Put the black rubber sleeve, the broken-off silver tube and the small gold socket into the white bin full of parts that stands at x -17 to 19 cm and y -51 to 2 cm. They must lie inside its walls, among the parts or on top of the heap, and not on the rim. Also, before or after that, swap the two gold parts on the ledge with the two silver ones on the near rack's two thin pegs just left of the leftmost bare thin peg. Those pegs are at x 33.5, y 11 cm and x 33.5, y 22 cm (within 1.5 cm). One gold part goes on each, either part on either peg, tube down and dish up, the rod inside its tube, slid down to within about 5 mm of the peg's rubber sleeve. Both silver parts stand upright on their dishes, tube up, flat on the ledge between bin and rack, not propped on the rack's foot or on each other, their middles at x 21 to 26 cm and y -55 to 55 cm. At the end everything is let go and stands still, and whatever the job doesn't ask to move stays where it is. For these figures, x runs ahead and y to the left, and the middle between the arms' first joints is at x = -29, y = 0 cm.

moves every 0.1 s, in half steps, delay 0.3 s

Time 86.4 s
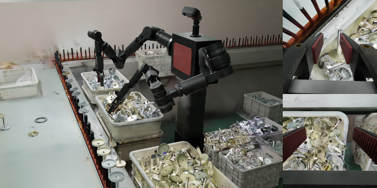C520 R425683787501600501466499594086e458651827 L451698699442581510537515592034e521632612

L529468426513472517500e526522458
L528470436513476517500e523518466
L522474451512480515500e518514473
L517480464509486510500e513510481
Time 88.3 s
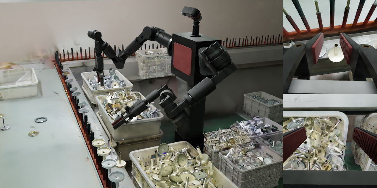C520 R425683787501600501466499594086e458651827 L458707659420555477477507597034e533646601

L507552492491514542500e534540540
L512538513494522540500e536538536
L516526527496528535500e534534534
L521516542500530530500e533528527
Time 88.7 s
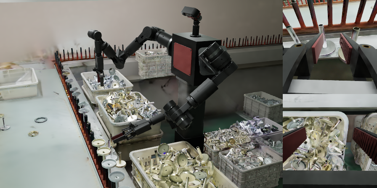C520 R425683787501600501466499594086e458651827 L458723651409530471472506596034e538654609

L522508544502528524500e529524525
L522506540500524517500e521516518
L512504526501516509500e513510511
L505502510501506503500e505504504
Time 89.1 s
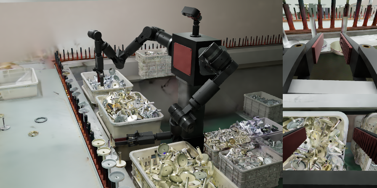C520 R425683787501600501466499594086e458651827 L461727659400504492492500600034e545661615

hold
hold
hold
hold
